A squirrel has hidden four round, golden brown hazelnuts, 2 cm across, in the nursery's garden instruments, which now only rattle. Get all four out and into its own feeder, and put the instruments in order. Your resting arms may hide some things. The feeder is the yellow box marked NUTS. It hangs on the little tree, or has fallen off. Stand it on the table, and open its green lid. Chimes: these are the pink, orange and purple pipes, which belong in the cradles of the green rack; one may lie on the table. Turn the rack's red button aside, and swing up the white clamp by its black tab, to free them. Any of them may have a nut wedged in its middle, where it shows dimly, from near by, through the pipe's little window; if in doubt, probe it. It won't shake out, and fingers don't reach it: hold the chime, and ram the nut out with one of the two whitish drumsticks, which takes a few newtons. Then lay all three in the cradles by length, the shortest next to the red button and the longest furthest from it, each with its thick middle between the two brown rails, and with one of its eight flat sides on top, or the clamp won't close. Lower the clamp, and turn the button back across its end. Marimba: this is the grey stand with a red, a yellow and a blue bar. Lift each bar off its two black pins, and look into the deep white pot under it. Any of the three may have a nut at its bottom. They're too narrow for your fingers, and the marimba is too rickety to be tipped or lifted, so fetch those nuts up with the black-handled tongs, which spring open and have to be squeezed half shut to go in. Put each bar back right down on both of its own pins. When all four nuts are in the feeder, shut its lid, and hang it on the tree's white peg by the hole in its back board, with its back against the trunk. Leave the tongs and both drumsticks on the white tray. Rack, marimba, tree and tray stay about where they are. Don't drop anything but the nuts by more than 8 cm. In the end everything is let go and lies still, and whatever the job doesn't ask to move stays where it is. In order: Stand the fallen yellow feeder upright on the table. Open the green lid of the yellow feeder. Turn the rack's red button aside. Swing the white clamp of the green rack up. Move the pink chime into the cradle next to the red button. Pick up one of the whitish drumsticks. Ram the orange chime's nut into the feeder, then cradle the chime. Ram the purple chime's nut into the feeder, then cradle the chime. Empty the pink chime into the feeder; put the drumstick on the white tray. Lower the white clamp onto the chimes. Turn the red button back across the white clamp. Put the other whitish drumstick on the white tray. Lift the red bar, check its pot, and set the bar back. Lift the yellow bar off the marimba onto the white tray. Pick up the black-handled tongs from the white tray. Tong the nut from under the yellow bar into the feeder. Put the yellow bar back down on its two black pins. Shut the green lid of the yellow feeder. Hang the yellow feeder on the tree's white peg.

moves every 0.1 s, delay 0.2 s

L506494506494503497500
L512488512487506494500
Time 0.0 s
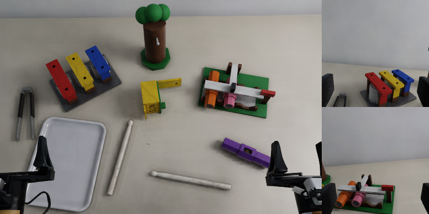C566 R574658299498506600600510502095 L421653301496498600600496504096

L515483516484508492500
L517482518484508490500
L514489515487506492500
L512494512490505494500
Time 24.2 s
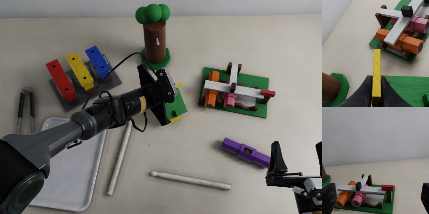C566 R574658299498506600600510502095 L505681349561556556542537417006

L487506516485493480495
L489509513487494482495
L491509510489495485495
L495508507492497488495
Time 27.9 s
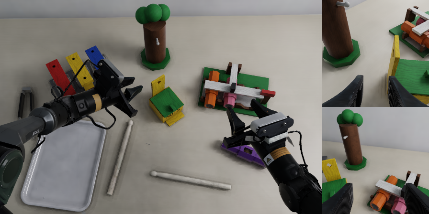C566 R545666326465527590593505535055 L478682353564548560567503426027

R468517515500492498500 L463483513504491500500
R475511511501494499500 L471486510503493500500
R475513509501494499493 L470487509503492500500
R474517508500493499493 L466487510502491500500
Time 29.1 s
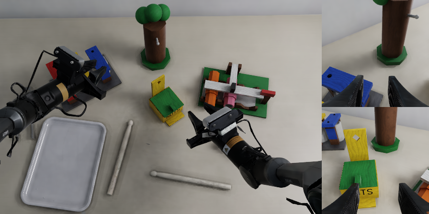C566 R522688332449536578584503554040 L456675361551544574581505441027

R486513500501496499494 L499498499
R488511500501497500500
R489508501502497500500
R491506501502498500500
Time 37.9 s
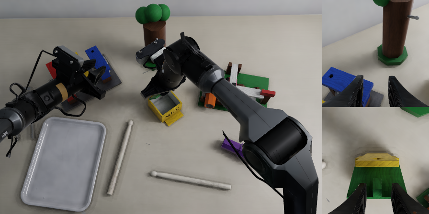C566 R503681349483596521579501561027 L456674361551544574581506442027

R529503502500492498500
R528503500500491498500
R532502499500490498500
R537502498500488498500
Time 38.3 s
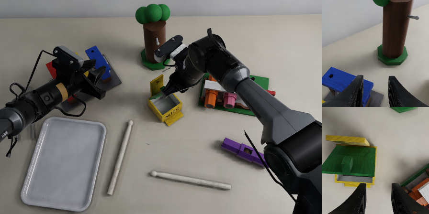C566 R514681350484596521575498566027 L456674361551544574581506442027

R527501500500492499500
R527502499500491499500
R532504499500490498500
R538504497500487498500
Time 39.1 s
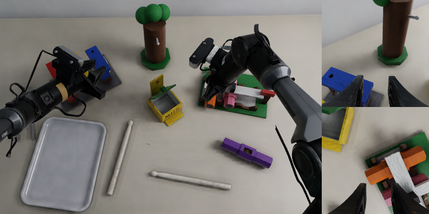C566 R538681350485597517558495582027 L456674361551544574581506442027

R527504498500491499500
R527504498500491498500
R531505498501490498500
R538506497501487498500
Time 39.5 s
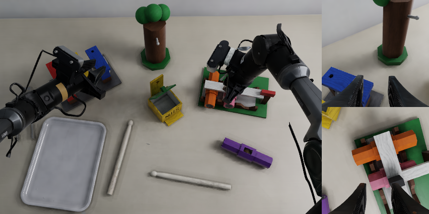C566 R549682349485598516548493587027 L456674361551544574581506442027

R528505498500491499500
R527504499501491499500
R530505499501490499500
R534506498501488498500
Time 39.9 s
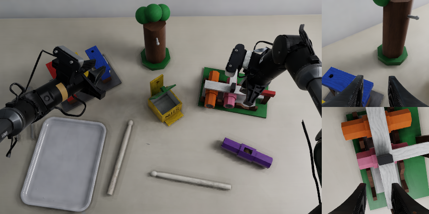C566 R559683349486598515540491591027 L456674361551544574581506442027

R527505499501491499500
R522504498501493499500
R518504498501494499500
R517504499501494500500
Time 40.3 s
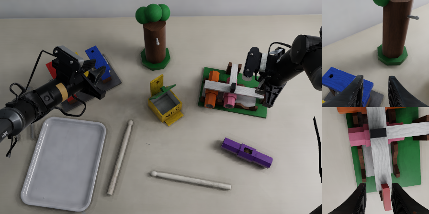C566 R570684349487598515530489595027 L456674361551544574581506442027

R515504499501495500500
R512503499501496500500
R508504499500497500500
R507503499
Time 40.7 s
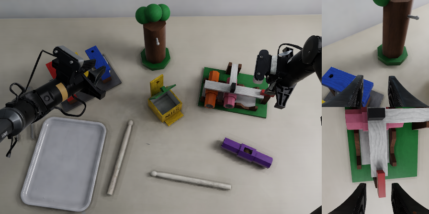C566 R576685349488598516524487596027 L456674361551544574581506442027

R506503499500498501500
R506504499500497501500
R506504500
R503504500
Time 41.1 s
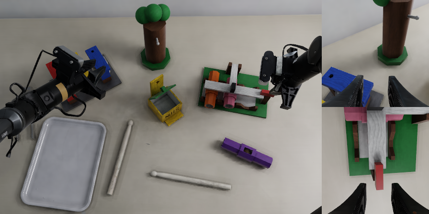C566 R579685349488598516522487597027 L456674361551544574581506442027

R500504500
R498504500
R497504500
R498504500
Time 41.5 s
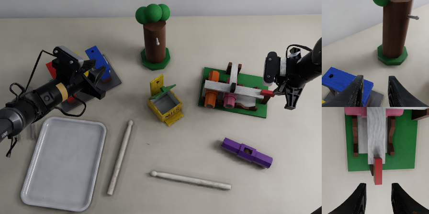C566 R580685349487598517521486597027 L456674361551544574581506442027

R499503499
R500502499
hold
hold
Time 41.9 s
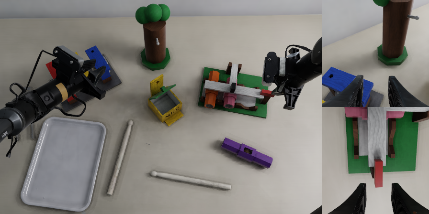C566 R580685349487598516521487597027 L456674361551544574581506442027

R498511502
R496519503500499499500
R496518503
R497517503
R497514504
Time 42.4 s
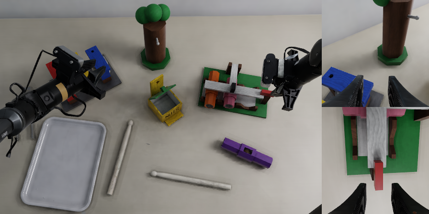C566 R580690349487598516522487597027 L456674361551544574581506442027

R496513503
R496512503
R496508502
R496507502
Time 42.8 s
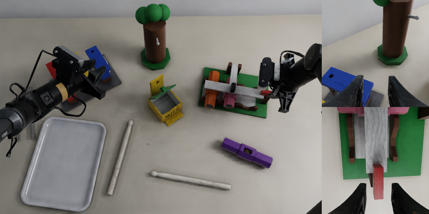C566 R579694350487598516521487597027 L456674361551544574581506442027

R496507501
R496508501
R496509501
R496506501
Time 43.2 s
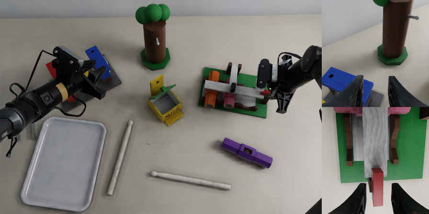C566 R579697351487598516521487597027 L456674361551544574581506442027

R496503500
R497501500
R497501500
R497500500
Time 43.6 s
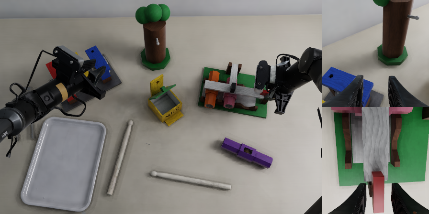C566 R579698351487598516521487597027 L456674361551544574581506442027

R497500500
R498500499
hold
hold
hold
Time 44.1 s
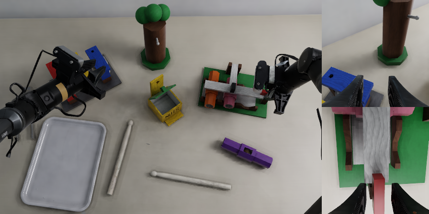C566 R578699351487598516520487597027 L456674361551544574581506442027

hold
R500499501500500500495
R500499501500500500495
R500499500500500500492
R500500500500500500492
R500500500500500500492
R500500500500500500493
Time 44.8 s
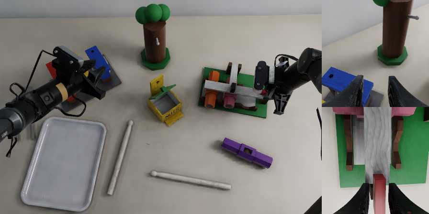C566 R578699351487598516520487597016 L456674361551544574581506442027

R500499500500500500494
R500500500500500500495
R500500500500500500495
R500499500500500500495
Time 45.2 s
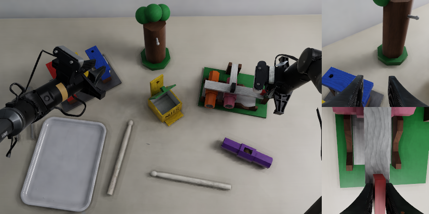C566 R578699351487598516520487597013 L456674361551544574581506442027

R500500501500508501506
R500500501500516503500
R500500501500523504500
R500500501501525504500
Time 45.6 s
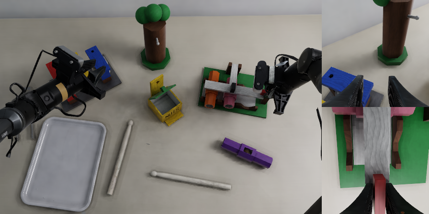C566 R578699351487598516529488595013 L456674361551544574581506442027

R500500502501526504500
R500500502501525504500
R500500501501525504500
R500500501501525504500
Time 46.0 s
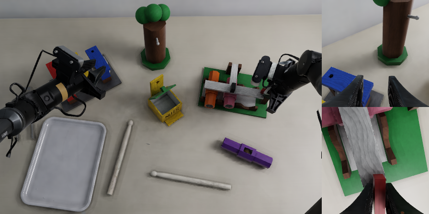C566 R578699351488597519552489585013 L456674361551544574581506442027

R501500501501525503500
R501500501501525503500
R500500501501525503500
R501500501501525504500
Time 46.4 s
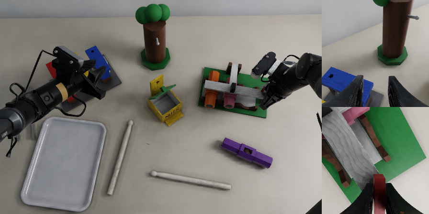C566 R579699352491597523573491567012 L456674361551544574581506442027

R501500501501525504500
R501500501501524504500
R500500501501524503500
R500500501501524503500
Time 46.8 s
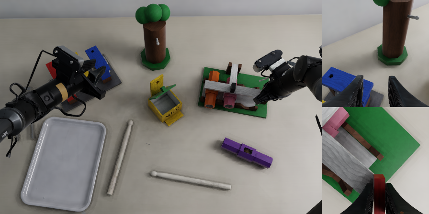C566 R579699352493597525590495544012 L456674361551544574581506442027

R500500501501525503500
R501500501501525503500
R501500500501525504500
R500500500501524504500
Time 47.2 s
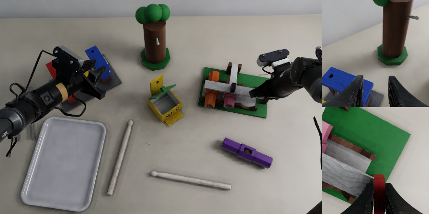C566 R579699352498596526599498514011 L456674361551544574581506442027

R500500500501524503500
R500500500501524503500
R500500500501517502500
R500500500501510502500
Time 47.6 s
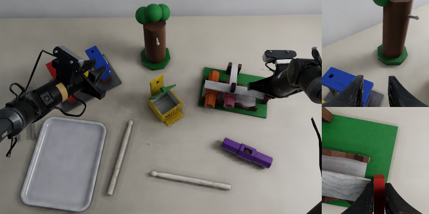C566 R580699352502596527600501492011 L456674361551544574581506442027

R500500500501504501500
hold
hold
R500500500501502500516
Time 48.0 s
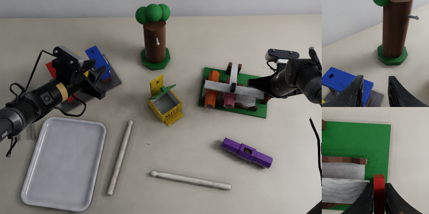C566 R580699352503596527599501485011 L456674361551544574581506442027

R500500500501501500516
R500499501500500500509
R501498502
R501498501
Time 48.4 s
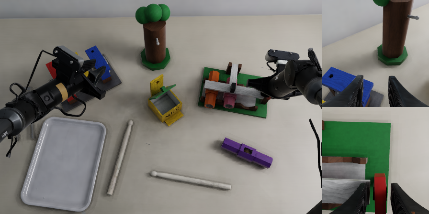C566 R579699351503596527598502482026 L456674361551544574581506442027

R501498501
R501484497
R500469493
R486469492504501497500
R471475495507502494500
R469487497507503494500
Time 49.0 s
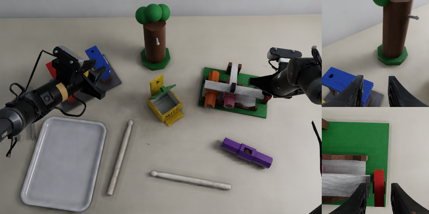C566 R577691350504596529598501483026 L456674361551544574581506442027

R467495495509503494500
R467498494511503495500
R468499494512503496500
R477499496509502498500
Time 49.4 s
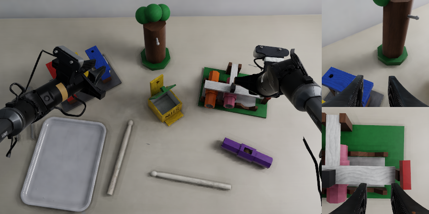C566 R567689349511592537598497480026 L456674361551544574581506442027

R481497499508501499500
R484497500507500500500
R485497500507499501500
R486498499506499501500
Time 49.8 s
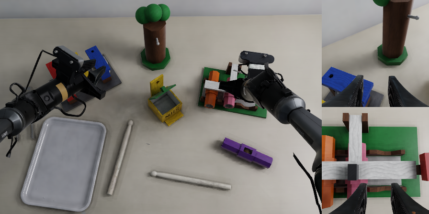C566 R559688348513588545598497478026 L456674361551544574581506442027

R488498499505499501500
R490498499504499500500
R491499500504499500500
R492499500504499500500
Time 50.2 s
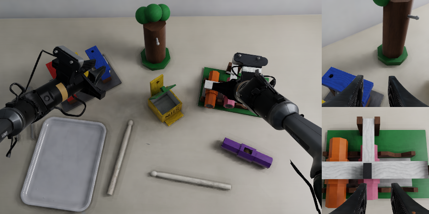C566 R554687348511586550598499479026 L456674361551544574581506442027

R492499499504499500500
R494499499
R497500499
hold
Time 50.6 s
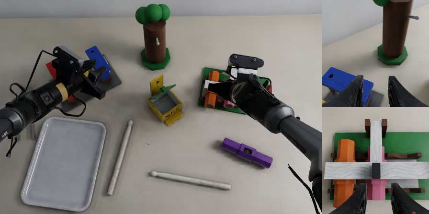C566 R552687348511584554598501479026 L456674361551544574581506442027

hold
hold
R502508505
R503515510
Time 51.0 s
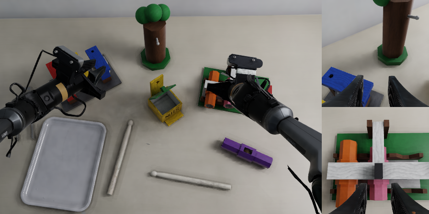C566 R551687349511583554598501479026 L456674361551544574581506442027

R503515509
R504517509
R505516509
R505516509
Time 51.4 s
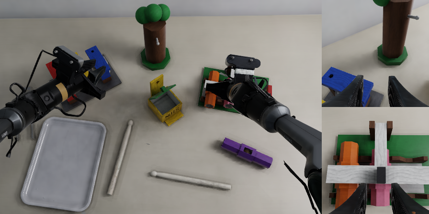C566 R551691351510583555598501481026 L456674361551544574581506442027

R504513508
R503509506
R503508507
R503508508
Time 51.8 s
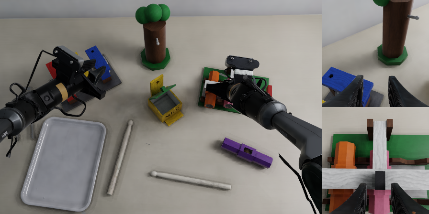C566 R552694352510583555598500481026 L456674361551544574581506442027

R503509508
R502508509
R502506507
R502503506
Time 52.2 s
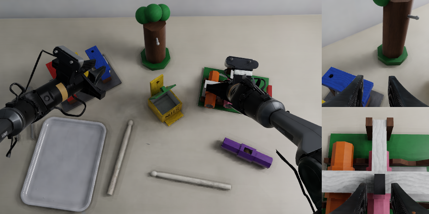C566 R552696354511583554598500481026 L456674361551544574581506442027

R502502504
R502501504
R502502504
R502502504
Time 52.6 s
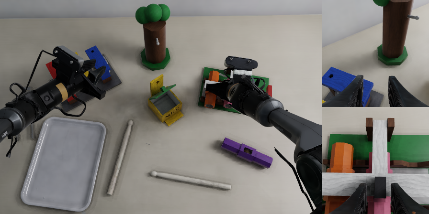C566 R552697354511583555598500481026 L456674361551544574581506442027

R501501503
hold
hold
hold
hold
